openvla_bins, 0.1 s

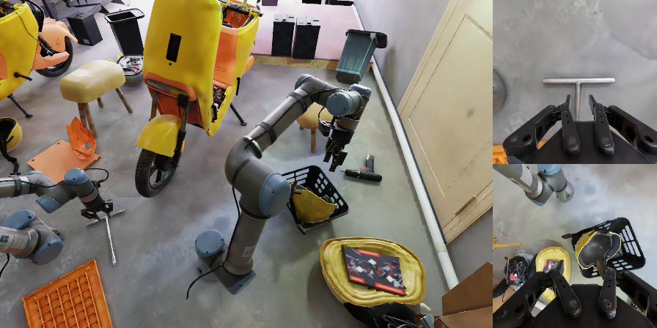R 331 6 1107, -22 85 48, -5 -50 87, 70. L -688 256 1331, -1 68 74, 89 -34 32, 41. Camera 1210, 0 -67 -74

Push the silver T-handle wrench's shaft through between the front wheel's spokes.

128 128 128 128 128 128 204 127 133 133 128 128 128 98
